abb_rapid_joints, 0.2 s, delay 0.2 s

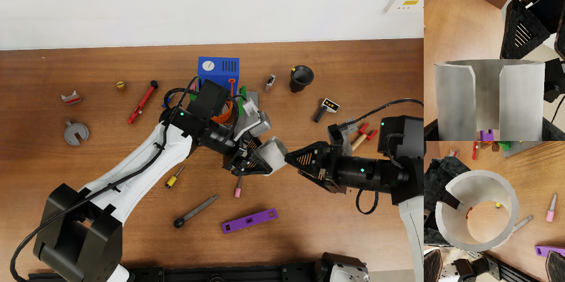R joints -13 63 59 -68 -53 13, 229 -158 244, 34 73 -59, -12 -59 -80, 76. L joints -34 104 78 -36 64 22, 252 -97 209, -32 -87 -38, -83 6 55, 65. Camera 70 30 787, 37 -2 -93, -3 -100 1
T_ROB_R: MoveAbsJ [-12.9,63.0,59.0,-68.1,-52.9,13.4], vmax, fine, tool0;
T_ROB_R: g_MoveTo 76.1;
T_ROB_L: MoveAbsJ [-33.8,104.4,77.9,-35.5,63.6,22.4], vmax, fine, tool0;
T_ROB_L: g_MoveTo 64.7;

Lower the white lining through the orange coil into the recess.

T_ROB_R: MoveAbsJ [-4.6,62.5,66.7,-71.3,-37.4,20.1], vmax, fine, tool0;
T_ROB_R: g_MoveTo 75.7;
T_ROB_L: MoveAbsJ [-30.1,103.0,68.7,-21.8,63.1,20.1], vmax, fine, tool0;
T_ROB_L: g_MoveTo 24.2;
